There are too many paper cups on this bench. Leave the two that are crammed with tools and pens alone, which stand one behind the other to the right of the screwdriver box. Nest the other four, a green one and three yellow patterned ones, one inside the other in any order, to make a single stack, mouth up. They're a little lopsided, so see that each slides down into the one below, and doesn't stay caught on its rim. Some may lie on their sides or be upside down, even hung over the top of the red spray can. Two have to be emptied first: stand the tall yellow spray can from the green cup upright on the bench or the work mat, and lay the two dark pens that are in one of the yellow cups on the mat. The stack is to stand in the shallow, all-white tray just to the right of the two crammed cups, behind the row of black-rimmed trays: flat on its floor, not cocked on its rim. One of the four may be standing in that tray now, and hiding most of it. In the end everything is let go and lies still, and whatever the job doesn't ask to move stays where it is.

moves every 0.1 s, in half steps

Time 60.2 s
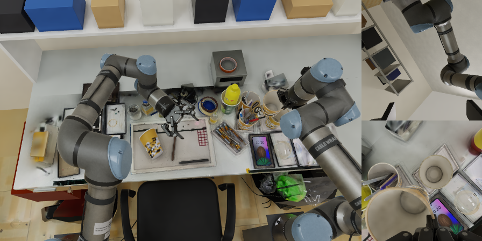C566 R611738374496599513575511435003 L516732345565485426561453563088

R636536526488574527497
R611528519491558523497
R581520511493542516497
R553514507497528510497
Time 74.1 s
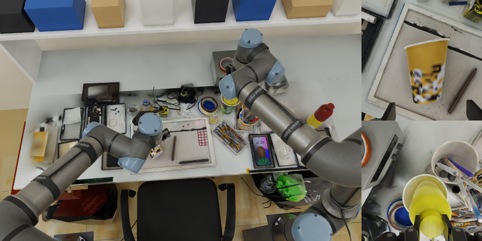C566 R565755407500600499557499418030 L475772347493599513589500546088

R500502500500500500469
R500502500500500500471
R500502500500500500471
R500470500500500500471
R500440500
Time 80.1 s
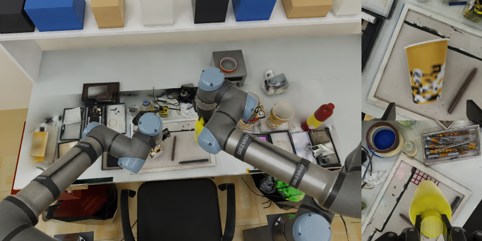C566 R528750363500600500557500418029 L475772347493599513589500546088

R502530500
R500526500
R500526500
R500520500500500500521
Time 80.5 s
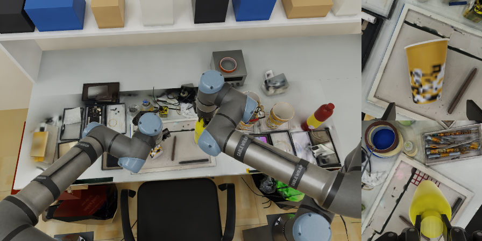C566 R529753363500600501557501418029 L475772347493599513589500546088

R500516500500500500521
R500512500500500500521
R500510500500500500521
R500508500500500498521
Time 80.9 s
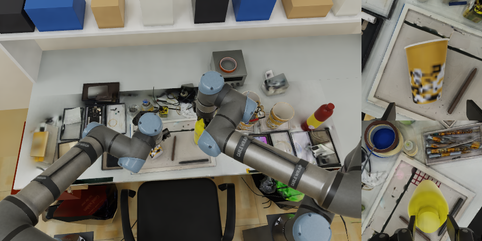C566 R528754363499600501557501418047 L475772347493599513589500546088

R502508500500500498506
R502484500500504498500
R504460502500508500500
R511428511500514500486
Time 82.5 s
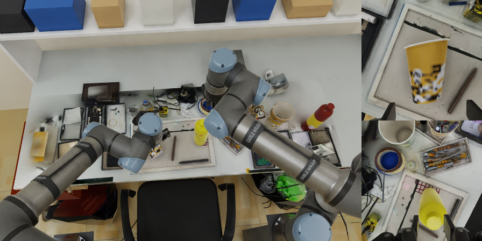C566 R535735370500600501546501411036 L475772347493599513589500546088

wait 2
R507516514502510500500
R529558550502534502500
R566616596504566502500
R611672637504598502500
R599652618504586502500
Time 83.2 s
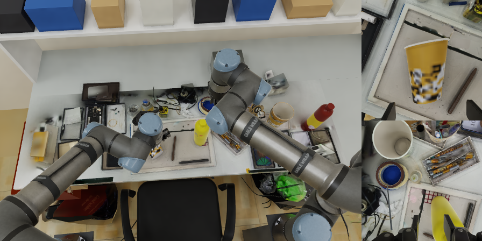C566 R542746380499600503524503403036 L475772347493599513589500546088

R628672622504596502500
R635668610504594502500
R626648590504582502500
R596608562502560500500
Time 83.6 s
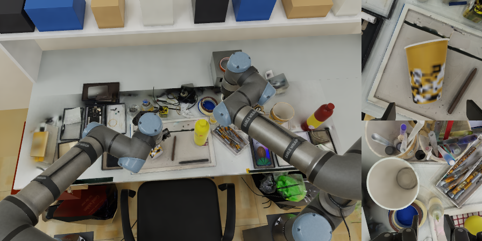C566 R556765393500600505487504401036 L475772347493599513589500546088

R562568536502538500500
R535538518500522500500
R517520509500510500500
R508512504
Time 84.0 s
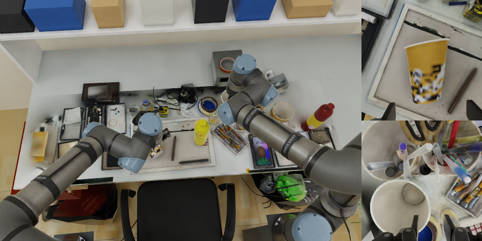C566 R562771397500600505475505403036 L475772347493599513589500546088

R504508502
R502506500
hold
hold
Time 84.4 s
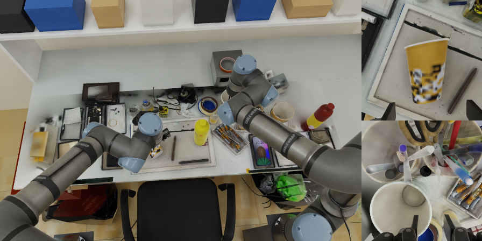C566 R562772397500600505474505404036 L475772347493599513589500546088

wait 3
R500510500
R500522502
R500528502502500500500
R500536502
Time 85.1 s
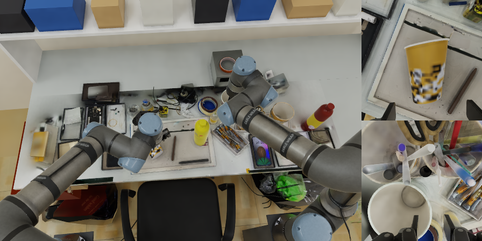C566 R562774397500600505474505403036 L475772347493599513589500546088

R500540502
R500544502
R500544502502500498500
R500534502502500498464
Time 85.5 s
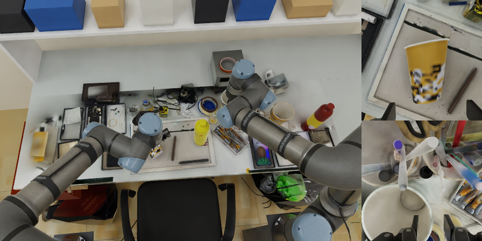C566 R562779397500600506474506404036 L475772347493599513589500546088

R500524502502500500464
R500514502502500500464
R500508502
R500504500500500500472
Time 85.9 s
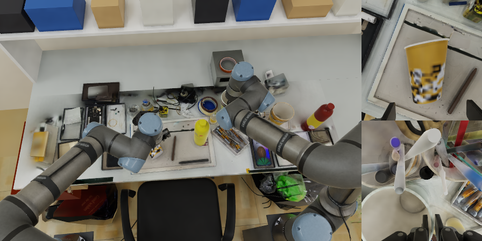C566 R563781397500600506474506404012 L475772347493599513589500546088

R500502500500500500488
hold
hold
R498470502
R496440502
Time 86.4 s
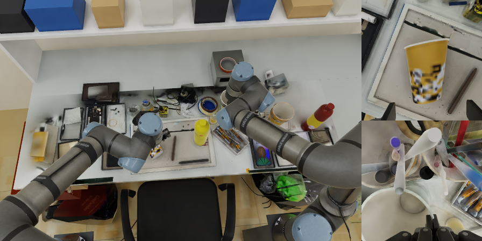C566 R563781397501600506474506404004 L475772347493599513589500546088

R494394504500502500496
R490354507502506500496
R492328504502520500496
R494314502502536500496
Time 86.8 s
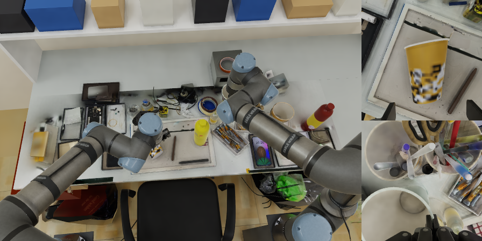C566 R562769398501600506473506404004 L475772347493599513589500546088

R498352500500532500496
R500348500500540502496
R500344500500546502496
R500328500500552502496
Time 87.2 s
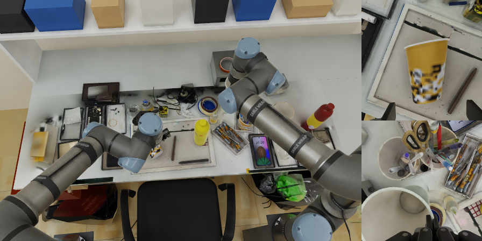C566 R561751398502600506458506409004 L475772347493599513589500546088

R502316500500558502496
R502354498500546500496
R502350498502548500496
R502344498502550500496
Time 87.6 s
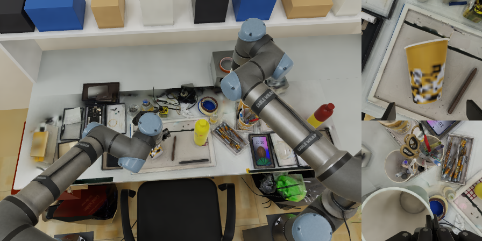C566 R561730398503600505438506422004 L475772347493599513589500546088

R502376498502540500496
R502408498500528500496
R502446498500516500496
R500472498500508500496
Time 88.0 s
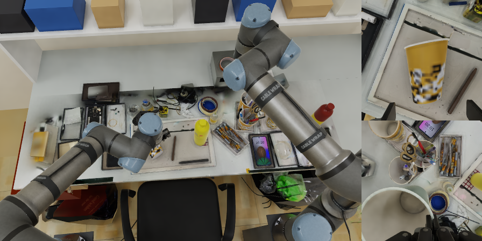C566 R561718398504600505428506431004 L475772347493599513589500546088

R500484498
R500492498
R500494500
hold
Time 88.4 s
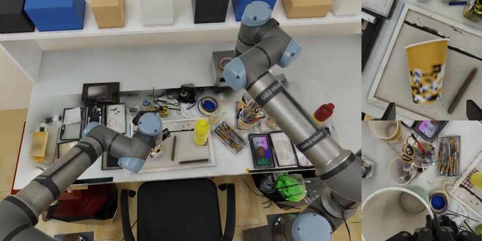C566 R561716398504600505427506432004 L475772347493599513589500546088

hold
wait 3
R516508501500506500496
R554528501500524500496
R612556497500548500496
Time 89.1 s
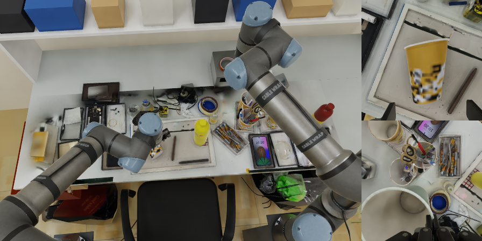C566 R564717398504600505425507434004 L475772347493599513589500546088

R672586487500576500496
R721612472500598500496
R685594473500582500496
R698606456500588500496
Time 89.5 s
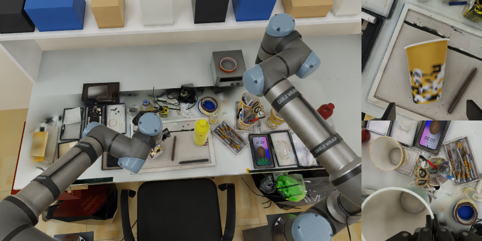C566 R585728397506600503407507463004 L475772347493599513589500546088

R697608442500588500496
R690606434500586500496
R658590438500574500496
R609562453500552500496
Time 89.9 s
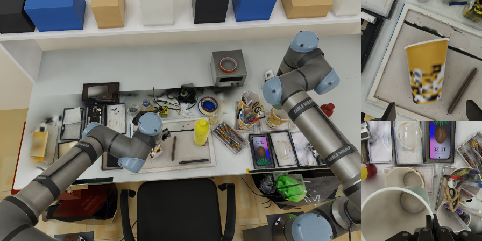C566 R607740390507600501400507496004 L475772347493599513589500546088

R564538470500532500496
R533520484500516500496
R515510491500508500496
R508504496
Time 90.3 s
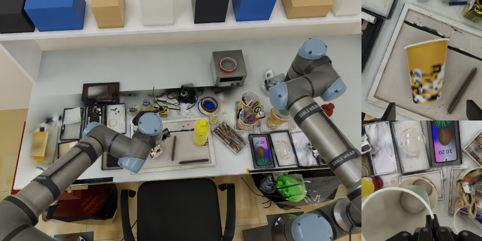C566 R613744387507600501400507507004 L475772347493599513589500546088

hold
R496498502
R494496502
R494496502
R494496502
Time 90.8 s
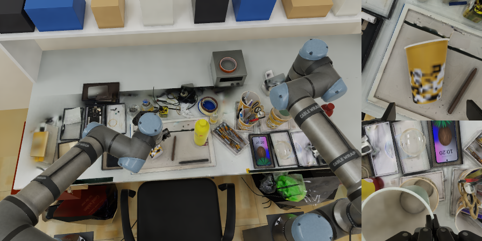C566 R614744387507600501400507507004 L475772347493599513589500546088

R494496502
hold
hold
hold
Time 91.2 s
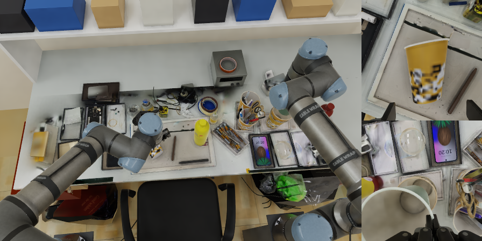C566 R613744387507600501400507506004 L475772347493599513589500546088

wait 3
R502514500
R500526500
R500538500
R498544500500500502496
R498546500
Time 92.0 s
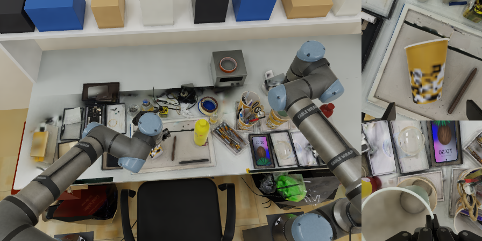C566 R613748387507600501400506507004 L475772347493599513589500546088

R498548500
R498550500
R498550500
R498550500500500502496
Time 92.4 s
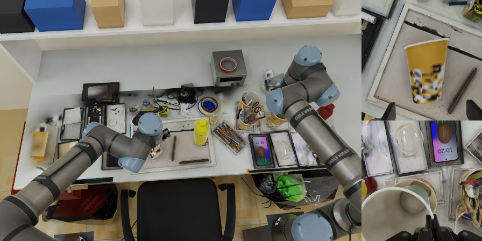C566 R613753387506600501400506507004 L475772347493599513589500546088

R498550500
R498540500
R498540500
R498540500
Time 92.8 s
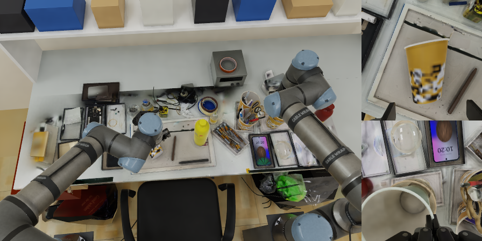C566 R612759387505600501400505507004 L475772347493599513589500546088

R498544500500498502496
R498546500
R498540498
R498534498
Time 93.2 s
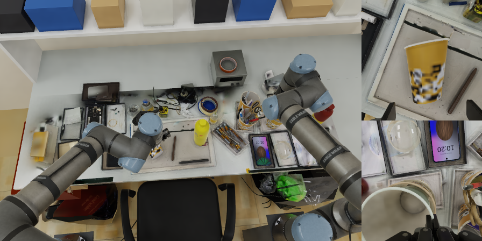C566 R612764387505600501400504506004 L475772347493599513589500546088

R498524498500500502516
R500516500500500500516
R500510500500500500516
R500506500500500500516
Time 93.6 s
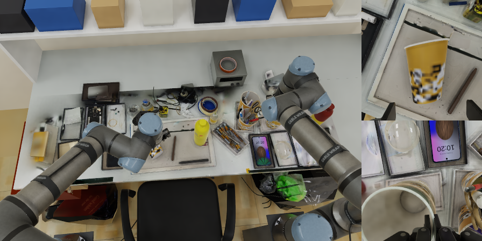C566 R612766387504600501400504506008 L475772347493599513589500546088

R500504500500500500512
hold
R500482500
R500460498
R498430498500500500516
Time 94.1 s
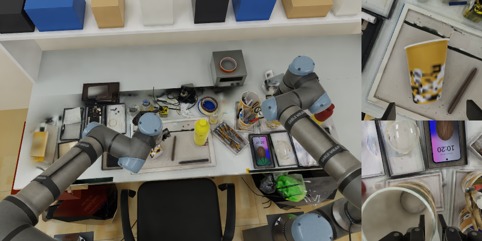C566 R612765387504600500400504506020 L475772347493599513589500546088

R498402500502500500516
R498384500502500500516
R498374500502500500516
R500400500500500500509
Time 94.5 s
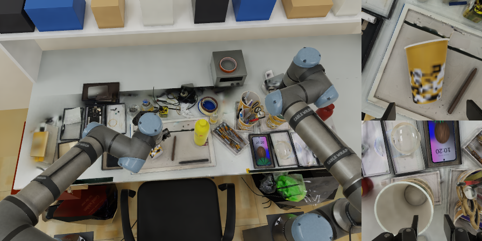C566 R612753387504600501400504506036 L475772347493599513589500546088

R500430500
R500458500
R500476500
R500486500
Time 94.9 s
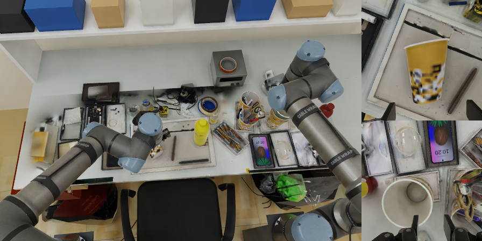C566 R612747387504600500400504506036 L475772347493599513589500546088

R500490500
R500494500
hold
hold
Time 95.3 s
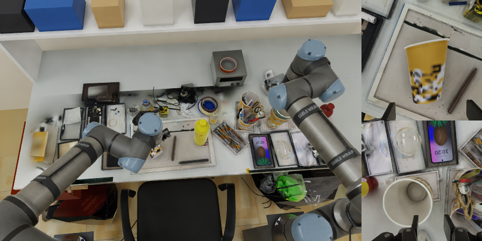C566 R612746387504600501400504506036 L475772347493599513589500546088

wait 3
L500512502498502498500
L498522504494502498500
L496534508492502496500
L495540508490502497500
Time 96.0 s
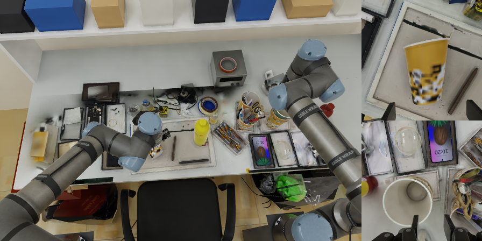C566 R612746387504600501400504506036 L475774347494599511589500546088

L496544508492502496500
L496546506494502496500
L496548504
L496550504
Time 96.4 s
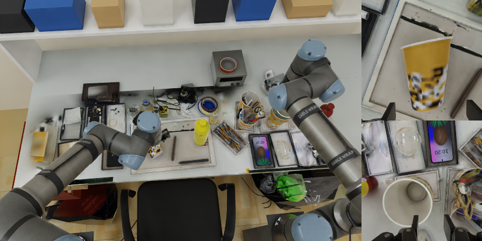C566 R612746387504600501400504506036 L475778348495600508589500545088

L496550504
L498552504
L498552504
L498546502
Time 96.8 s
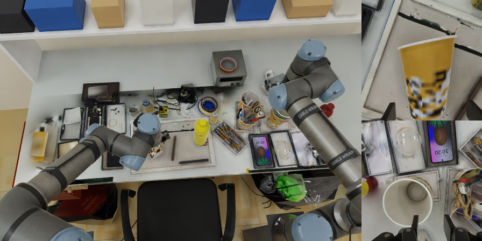C566 R612746387504600501400504506036 L475785349496600508589500545088

L498546502
L496546502
L496548502
L496550504
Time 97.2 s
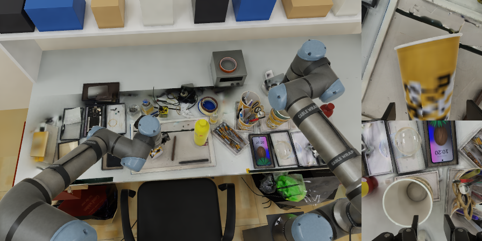C566 R612746387504600501400504506036 L475790349496600508589500545088

L496550504
L498550504
L498552502
L498546502
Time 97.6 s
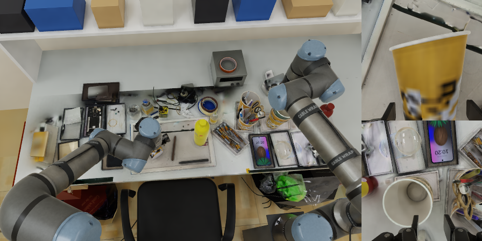C566 R612746387504600501400504506036 L474796350496600508589500545088

L498534502500500500460
L498524500500500500460
L498514500500500500460
L498508500
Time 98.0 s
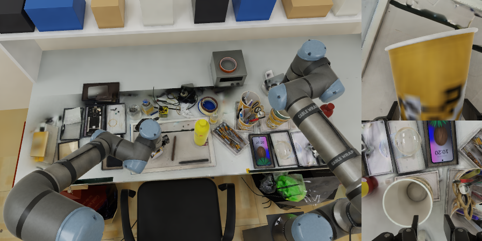C566 R612746387504600501400504506036 L474799350496600508589500545079

L498504500500500500460
L498504500500500500460
L498504500500500500460
L498504500500500500460
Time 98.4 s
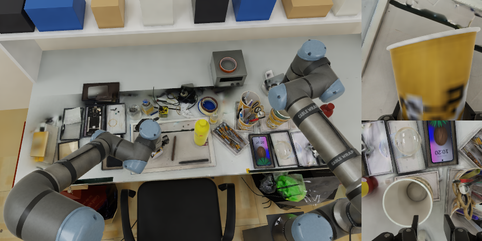C566 R612746387504600501400504506036 L474800350496600508589500545070

L498476500
L498448500
L514410499504504502490
L530378500512510501490
L554362501522520503490
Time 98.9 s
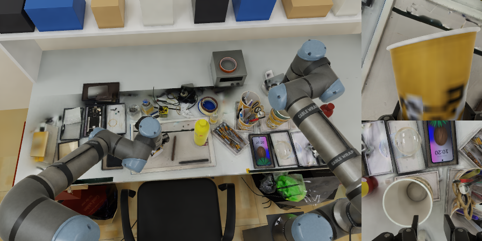C566 R612746387504600501400504506036 L475791350496599510590500543070

L572356500530528502490
L586354499534534504490
L594354498538538504490
L598354498540540504490
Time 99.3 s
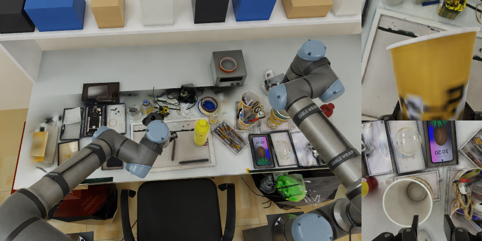C566 R612746387504600501400504506036 L483777350496598521594496533070

L602352500542540503490
L602352498542540503490
L604352498542540503490
L580386499532532502490
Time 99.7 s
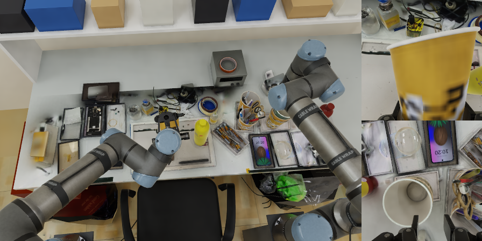C566 R612746387504600501400504506036 L497758350500592540599494514070

L554420499522522501490
L532452498512512499490
L516474499506506500490
L508484500
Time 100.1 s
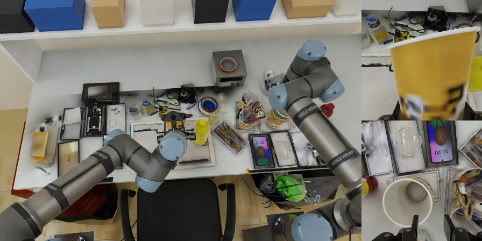C566 R612746387504600501400504506036 L502751350503589546600493506070

L504490500
L502494500
hold
hold
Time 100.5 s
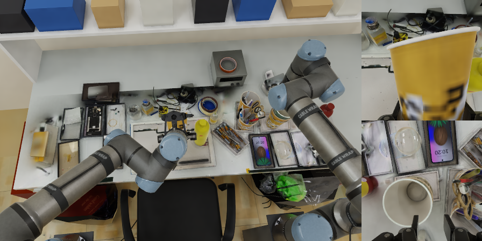C566 R612746387504600501400504506036 L502749350503588547600493506070

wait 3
L522494507506506500490
L581476519520522503490
L666450528540544504490
L746426523559562506490
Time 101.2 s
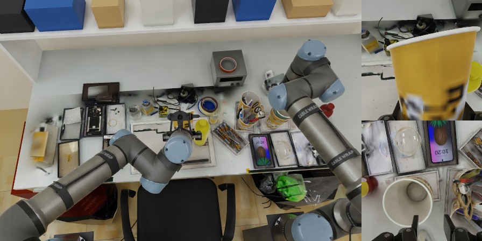C566 R612746387504600501400504506036 L511747352507585553600494497070

L715434515550554505490
L744426491558558504490
L737430469556554503490
L708440461550546503490
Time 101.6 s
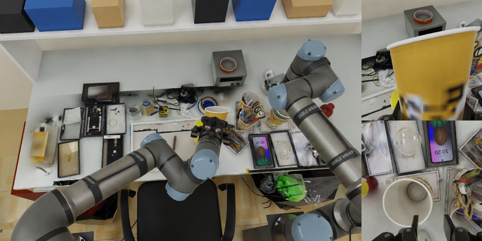C566 R612746387504600501400504506036 L540738352520570568596499472070

L652458467536534502490
L595476474522520501490
L551488485512510499490
L526496492506506500490
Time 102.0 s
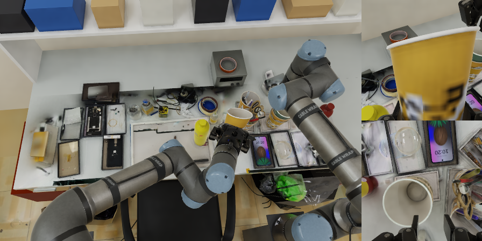C566 R612746387504600501400504506036 L554734349528562573592504462070

L512498497
L506500500
hold
hold
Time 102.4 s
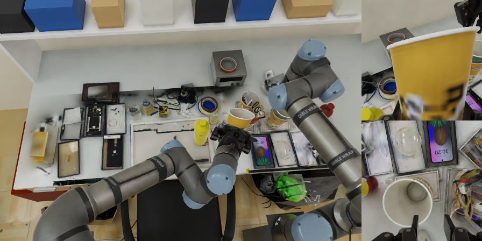C566 R612746387504600501400504506036 L555733349529561574592504461070

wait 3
R494496496498498502500
R475488484491496509500
R448476467479492515500
R414456445466486526500
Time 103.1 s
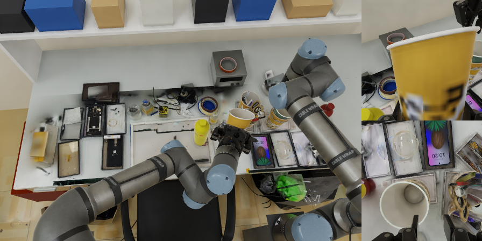C566 R609744385501600497400501505036 L555733348529561574592504461070

R387434425452484535500
R364410408443482544500
R351386397437484550500
R347366393435486552500
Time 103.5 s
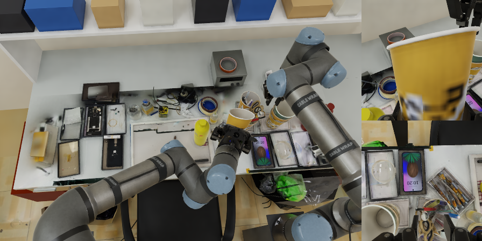C566 R594735375486596475401485499036 L555733349529561574592504461070

R353352395437490552500
R366352406443494548500
R387366423452498541500
R414394443464500530500
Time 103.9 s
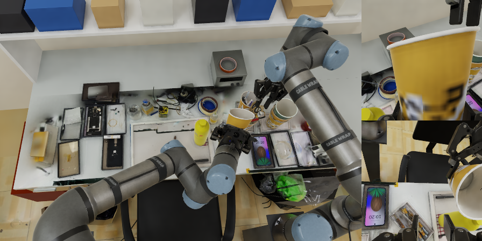C566 R578718364469582452406466502036 L555733349529561574592504461070

R444428463477502519500
R467458480487500513500
R483478489492500506500
R492490496
